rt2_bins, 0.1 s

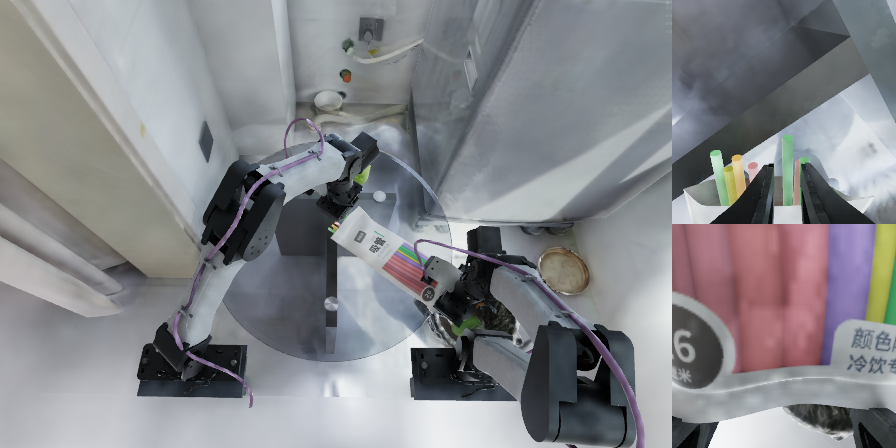R 145 -270 20, 8 11 -99, 79 -61 0, 71. L 358 -18 31, 3 -2 -100, 82 -57 4, 13. Camera -97 2 859, 45 -1 -89, 1 -100 2

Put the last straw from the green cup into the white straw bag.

0 128 128 128 128 128 128 55 128 129 129 128 128 128 217
